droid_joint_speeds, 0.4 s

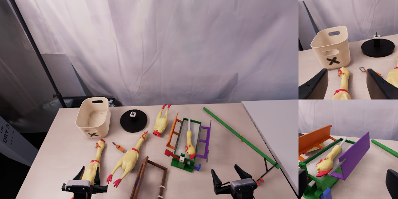R joints 3 1 0 13 18 -15, 179 -270 198, 97 12 -21, 13 -99 3, 100. L joints 1 10 -6 -9 16 21, 189 300 226, 98 2 -19, -2 -98 -19, 52. Camera -63 51 894, 70 -1 -71, -3 -100 -2

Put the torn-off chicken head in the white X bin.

[0.00, 0.00, 0.00, 0.00, 0.00, 0.00, 0.00, -0.38, 0.68, -0.53, -0.11, 0.22, -0.09, 0.56]
